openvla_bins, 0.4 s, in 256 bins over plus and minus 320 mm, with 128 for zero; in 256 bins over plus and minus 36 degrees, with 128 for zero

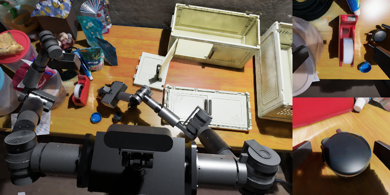R -263 -39 1306, -71 -17 68, 50 -81 32, 80. L -404 -133 1143, -1 36 93, 100 7 -2, 80. Camera 1236, 2 -35 -93

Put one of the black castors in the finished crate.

128 128 128 129 128 128 202 128 128 128 128 128 128 255
